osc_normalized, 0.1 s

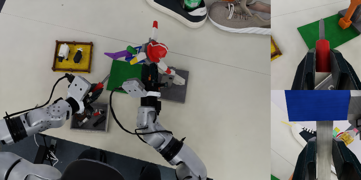R 400 -13 177, 96 24 14, 9 -73 68, 18. L 303 123 101, 77 -41 -50, -42 -90 9, 18. Camera 79 -60 947, 28 8 -96, 27 -96 0

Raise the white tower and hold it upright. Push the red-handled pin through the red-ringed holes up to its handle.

[0.002, -0.014, 0.015, 0.057, 0.006, 0.000, 0.89, -0.001, -0.113, -0.002, -0.074, -0.002, 0.009, 0.92]
